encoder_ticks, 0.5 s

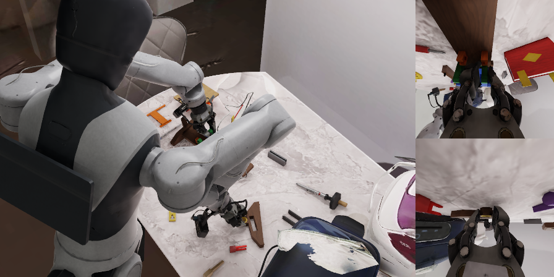R joints 15 -70 -70 -121 -51 -3 65, 274 -281 14, 33 -38 -87, 76 65 0, 29. L joints -4 -92 41 -45 -153 42 9, 515 -28 72, 5 -35 -94, 96 -25 15, 13. Camera -613 -669 1398, 60 35 -72, 50 -87 0
2217,1249,1249,676,1463,2009,2783,29,2001,998,2514,1541,308,2530,2150,13

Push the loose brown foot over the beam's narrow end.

2432,1398,1193,572,1433,1958,2615,0,2001,998,2514,1541,308,2530,2150,0
